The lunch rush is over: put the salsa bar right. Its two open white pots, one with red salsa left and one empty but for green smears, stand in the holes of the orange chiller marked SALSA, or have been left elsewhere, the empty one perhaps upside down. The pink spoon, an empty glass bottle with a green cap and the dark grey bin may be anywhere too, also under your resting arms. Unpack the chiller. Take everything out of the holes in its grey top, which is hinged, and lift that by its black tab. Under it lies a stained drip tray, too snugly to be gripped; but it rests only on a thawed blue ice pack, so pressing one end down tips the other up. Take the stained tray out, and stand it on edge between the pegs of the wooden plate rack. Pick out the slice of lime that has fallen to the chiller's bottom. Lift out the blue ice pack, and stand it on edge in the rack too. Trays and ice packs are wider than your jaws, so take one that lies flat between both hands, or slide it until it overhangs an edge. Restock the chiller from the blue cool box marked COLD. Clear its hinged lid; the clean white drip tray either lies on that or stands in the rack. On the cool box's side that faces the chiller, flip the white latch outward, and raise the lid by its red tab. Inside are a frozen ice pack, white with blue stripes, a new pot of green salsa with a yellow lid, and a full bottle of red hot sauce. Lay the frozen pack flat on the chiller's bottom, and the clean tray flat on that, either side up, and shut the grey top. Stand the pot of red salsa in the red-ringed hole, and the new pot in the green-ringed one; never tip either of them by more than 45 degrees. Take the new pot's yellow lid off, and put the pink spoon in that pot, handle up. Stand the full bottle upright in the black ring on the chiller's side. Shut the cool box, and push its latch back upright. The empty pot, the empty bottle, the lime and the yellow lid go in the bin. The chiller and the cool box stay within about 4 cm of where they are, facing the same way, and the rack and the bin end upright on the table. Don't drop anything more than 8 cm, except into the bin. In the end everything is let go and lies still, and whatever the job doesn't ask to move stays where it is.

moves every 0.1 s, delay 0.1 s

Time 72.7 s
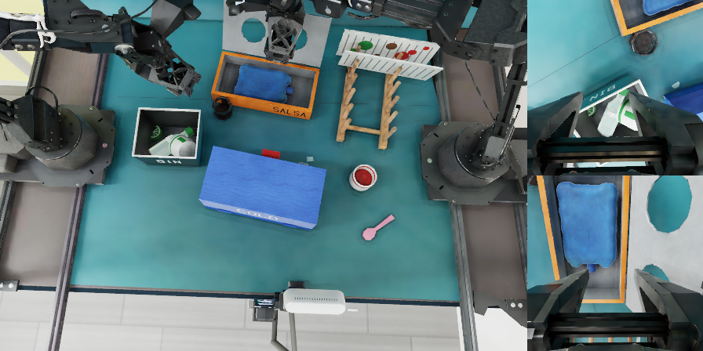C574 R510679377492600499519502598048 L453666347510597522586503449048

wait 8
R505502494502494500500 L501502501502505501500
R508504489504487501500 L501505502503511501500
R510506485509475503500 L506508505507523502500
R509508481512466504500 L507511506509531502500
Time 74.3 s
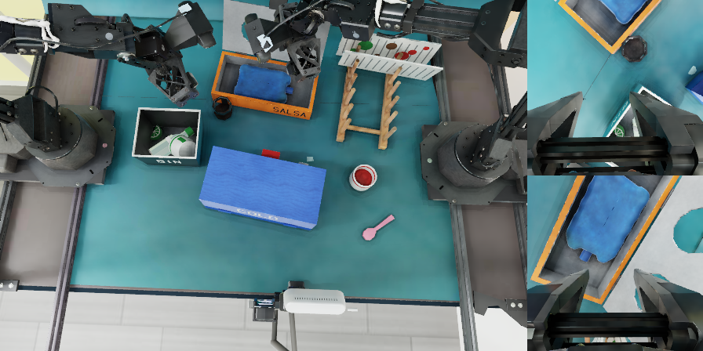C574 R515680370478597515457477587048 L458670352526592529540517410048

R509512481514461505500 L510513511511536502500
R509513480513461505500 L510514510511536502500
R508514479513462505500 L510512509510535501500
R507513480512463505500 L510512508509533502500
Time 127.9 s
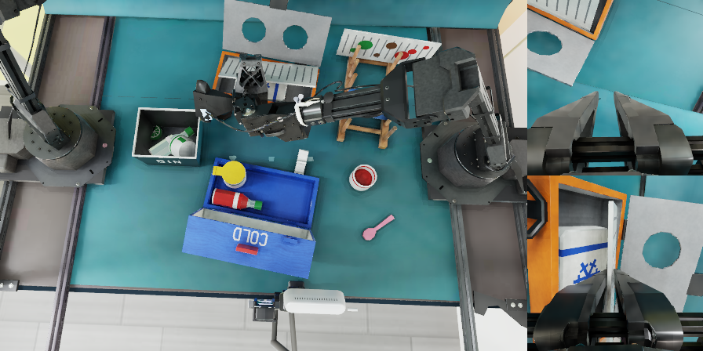C574 R494689368498560580500420560004 L465652403509598483403504477014

R489497501
R492497501
R496497501501500500497
R498499500501500503497
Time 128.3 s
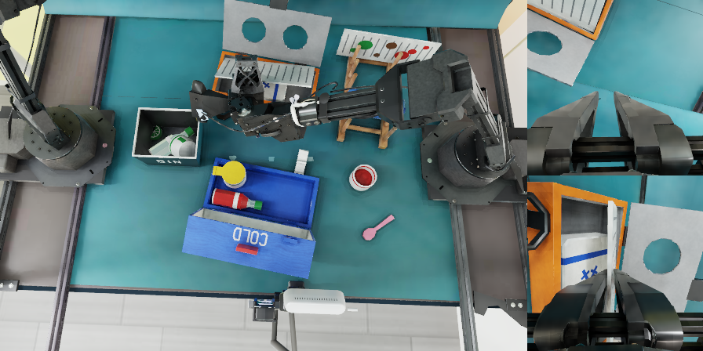C574 R492689369498560580500420560004 L465652403509598483403504477014

R500500500501500505497
R501501502502500507497
R502499502502500509497
R501496502501499507497
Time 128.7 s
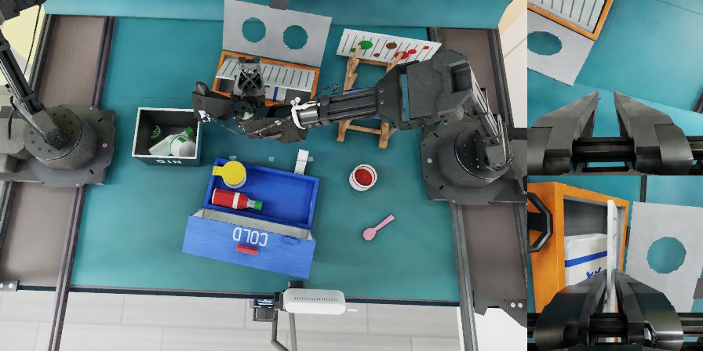C574 R493691369496558581504419558004 L465652403509598483403504477014

R501496502500499505497
R501495502
R501495502
R501494503
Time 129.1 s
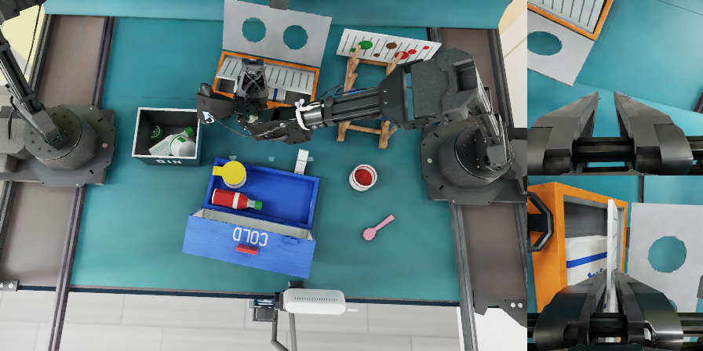C574 R493691369492557582507418557004 L465652403509598483403504477014

R501494503
R501494503
R501495502
R500495503
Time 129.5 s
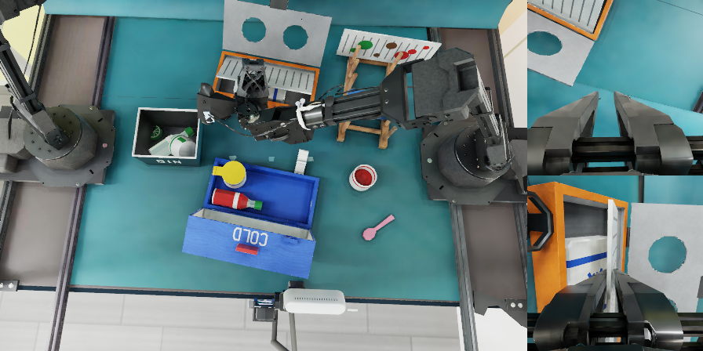C574 R493691369491557582507419558004 L465652403509598483403504477014

R500495502
R500496502
R499496501
R500496502
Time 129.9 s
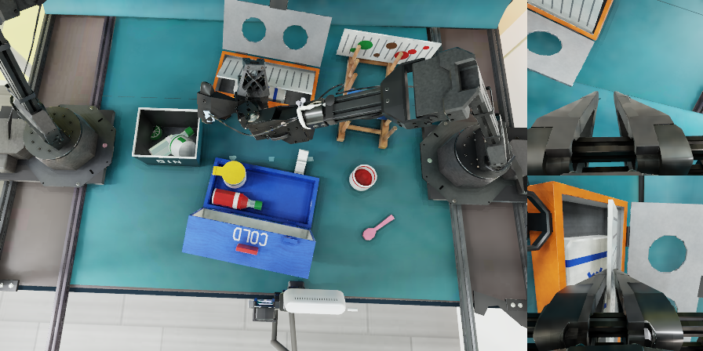C574 R493691369491558581508419558004 L465652403509598483403504477014

R500497502
R499498502
R500499502
hold
R500499502
R500499502
R500498502
hold
R498498499500500500514 L511492502504504495500
R497497497500499500513 L523483505509507490500
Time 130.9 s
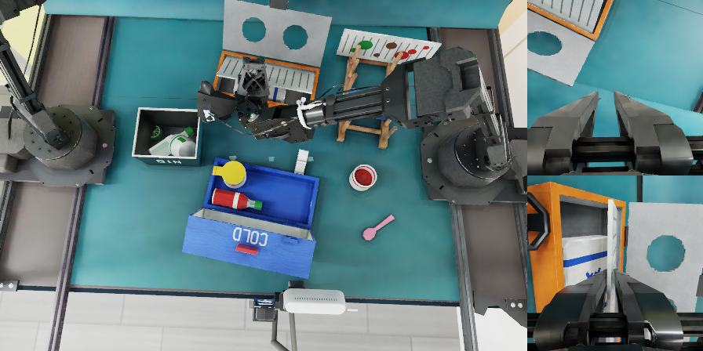C574 R493690369492557582508419558006 L465651403510598483403506478014

R495494485500499501509 L546487512514514485494
R490490468499497501500 L564492517518519481494
R492484454499497500500 L568515518515520484500
R495479444498496500500 L563533517512519488500
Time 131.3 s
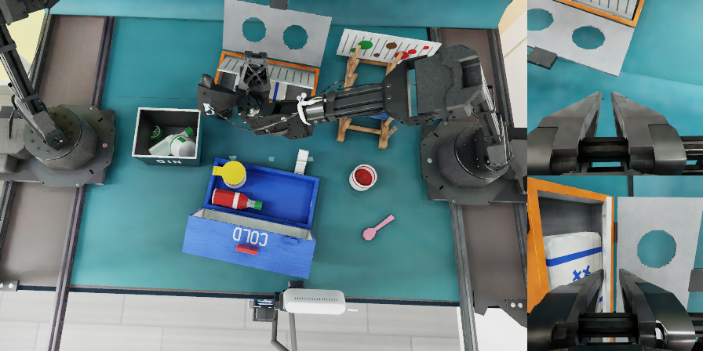C574 R494687369495556583510418556016 L484649407527596497404527501008

R511475450497496500500 L544542513508515493500
R524474459496496499500 L528542510506511496500
R542486461489494498500 L514532506503505498500
R553501455482492496500 L506526502501502499500
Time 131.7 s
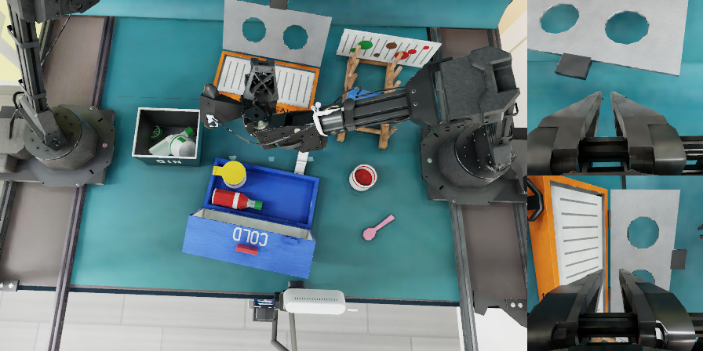C574 R500677359493558581510419558016 L497661411534594500407533517008

R560510448476490496500 L501514500
R562515443473489495500 L500507498
R564517442472489495540 L499504497
R565518443472490495540 L499502497
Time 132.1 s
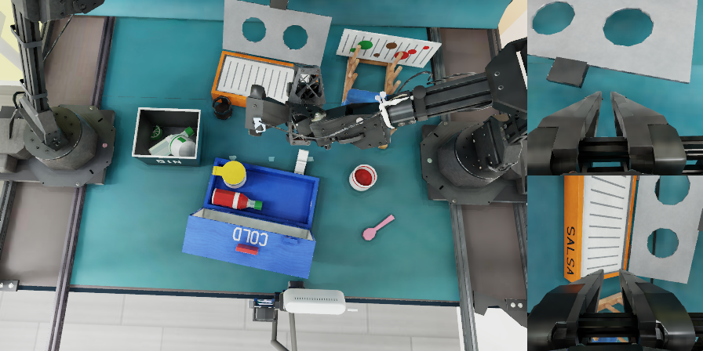C574 R521675347489577563505437577023 L498666412534594500408534518008

R566518444472490495535 L499502497
R567520444472489494516
R566519443471489494506
R566519443471490494500 L500498500
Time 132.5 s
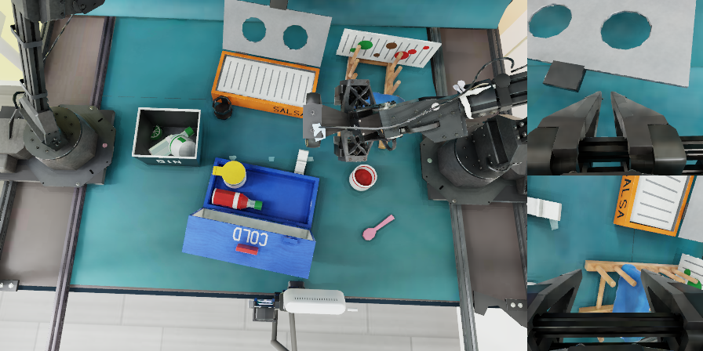C574 R546677329485594531495468595064 L498667411534594500407533518008

R560518447474491493500 L500498500
R554518451476491493500 L500497501
R540521460482492493500 L500497501
R528523469487494493500 L500497501
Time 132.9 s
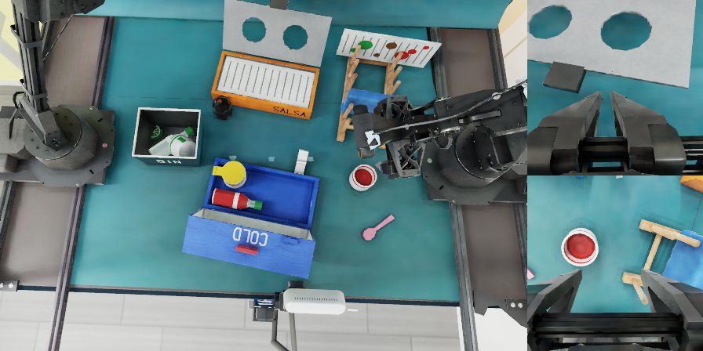C574 R564680316484599504488494599064 L498667411534594500407533518008

R513524477492495494500 L500497500
R504524482495496496500 L501497500
R501520485497496496500 L500497500
R502516487498496495500 L500497501
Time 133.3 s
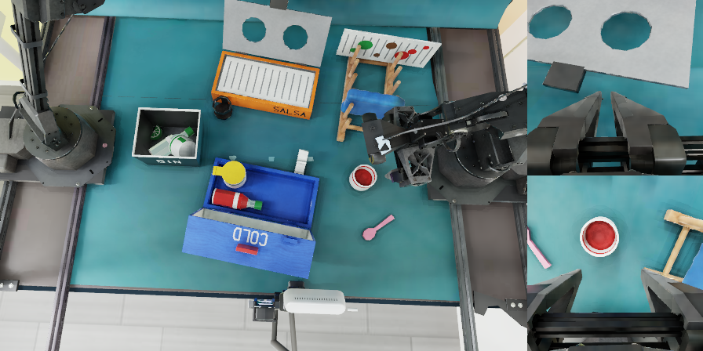C574 R566684313484599498487500599064 L498667411534594500407533518008

R503514488499496495500 L500498501
R503513488498496495500 L500497501
R504513488498495495500
R504512488498496495500 L500498501
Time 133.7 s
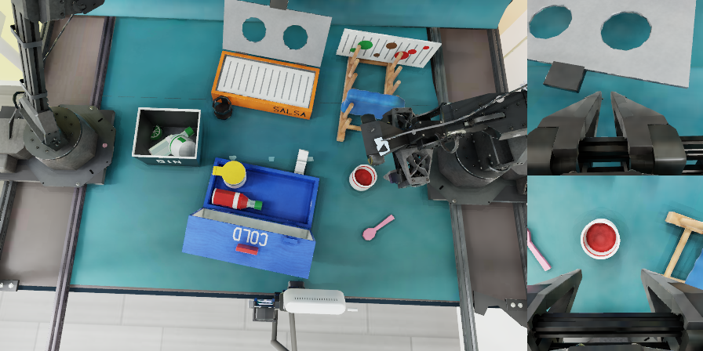C574 R566685312485599497486501599064 L498667411534594500407533518008

R503509491499497496500
R502505494
R501503497
hold
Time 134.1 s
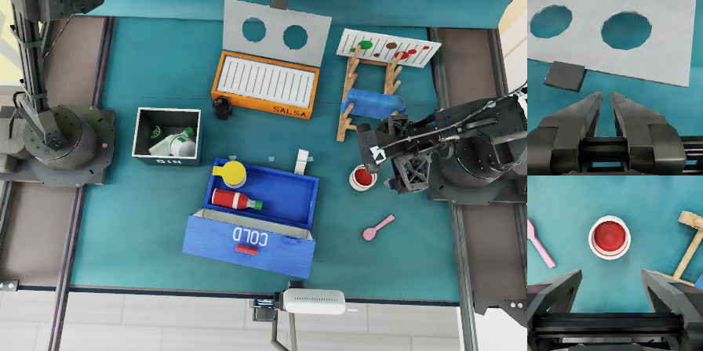C574 R566687310488599496483502599064 L498667411534594500407533518008

hold
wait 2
L499510498
L498520496499500501500
L498530495
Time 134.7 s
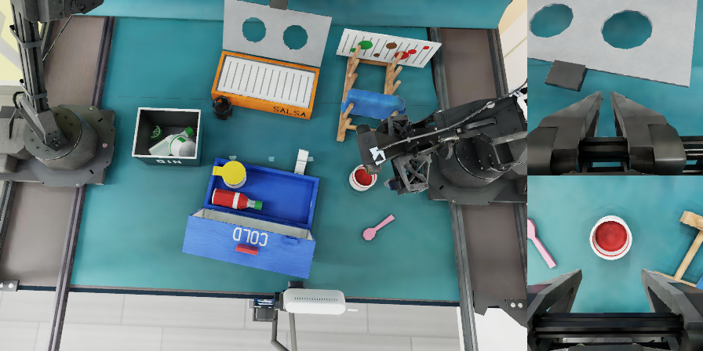C574 R566687310489599496483502599064 L498668411535594500408534518008

L499534495499500501500
L501530496
L500525496
L500519495499501501500
